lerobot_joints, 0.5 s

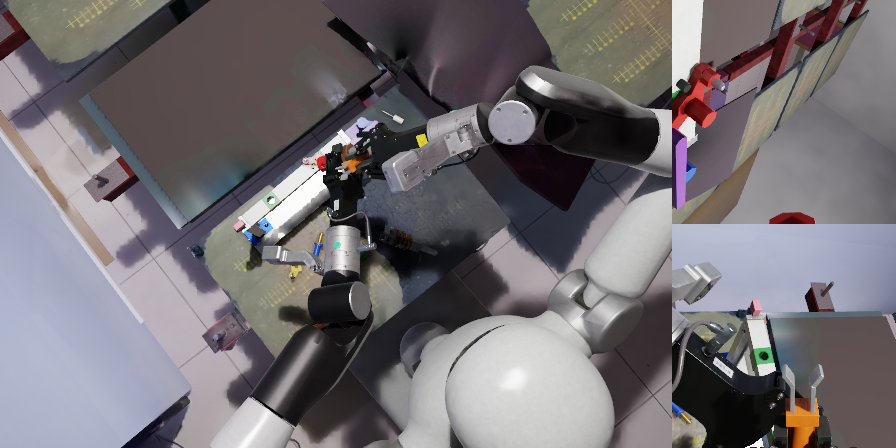R joints 141 54 -107 -98 77 40 46, 436 -66 440, 40 70 -59, 91 -23 35, 15. L joints -133 34 117 -120 101 -22 -22, 467 -66 350, 72 -63 -30, 56 28 78, 38. Camera 329 67 1302, 6 -5 -100, -63 -77 0
{"right_j1.pos": 141.1, "right_j2.pos": 54.4, "right_j3.pos": -106.5, "right_j4.pos": -97.8, "right_j5.pos": 76.7, "right_j6.pos": 39.7, "right_j7.pos": 45.8, "right_grip.pos": 22, "left_j1.pos": -133.2, "left_j2.pos": 33.8, "left_j3.pos": 117.2, "left_j4.pos": -120.1, "left_j5.pos": 101.2, "left_j6.pos": -22.4, "left_j7.pos": -22.1, "left_grip.pos": 55}

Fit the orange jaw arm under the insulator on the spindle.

{"right_j1.pos": 140.8, "right_j2.pos": 54.9, "right_j3.pos": -106.9, "right_j4.pos": -98.0, "right_j5.pos": 76.1, "right_j6.pos": 39.1, "right_j7.pos": 45.9, "right_grip.pos": 0, "left_j1.pos": -133.2, "left_j2.pos": 33.8, "left_j3.pos": 117.2, "left_j4.pos": -120.1, "left_j5.pos": 101.2, "left_j6.pos": -22.4, "left_j7.pos": -22.1, "left_grip.pos": 0}
